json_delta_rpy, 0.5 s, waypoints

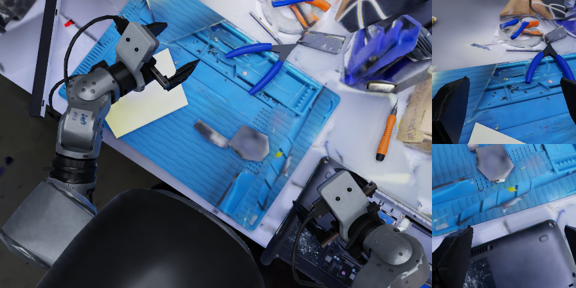R 219 -111 94, 24 62 -74, 95 -32 4, 80. L 292 210 110, 91 -27 -33, -27 -96 4, 80. Camera 104 9 752, 13 9 -99, 55 -83 0

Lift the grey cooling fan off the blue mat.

{"right": {"position": {"x": 18.3, "y": 105.4, "z": -38.1}, "rotation": {"roll": -6.3, "pitch": 5.4, "yaw": 25.1}}}
